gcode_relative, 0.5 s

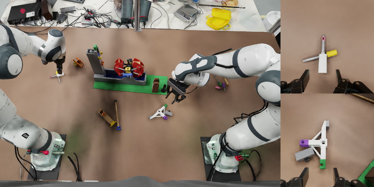R 278 -218 73, -34 37 -87, 73 68 0, 50. L 495 547 80, -3 31 -95, 98 20 4, 56. Camera -186 -5 1092, 45 -1 -90, 1 -100 2

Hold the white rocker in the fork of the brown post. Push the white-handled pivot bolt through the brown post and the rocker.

T1 G91 G1 X0.0 Y0.0 Z0.0 A0.0 B0.0 C0.0 S49.4
T2 G91 G1 X-0.4 Y-0.1 Z0.1 A0.0 B0.0 C0.0 S55.6
